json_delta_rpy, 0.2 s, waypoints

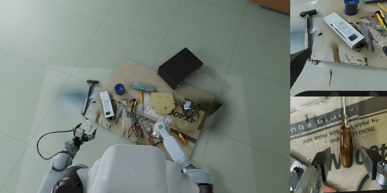R 319 -141 27, 11 -7 -99, -59 -81 -1, 45. L 300 334 212, 79 -22 -58, -28 -96 -2, 101. Camera 55 -20 1461, 35 1 -94, 5 -100 1

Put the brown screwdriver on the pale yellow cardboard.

{"right": {"position": {"x": 0.5, "y": -2.8, "z": -12.2}, "rotation": {"roll": -0.5, "pitch": 0.0, "yaw": 0.4}, "grip": 0.38}}
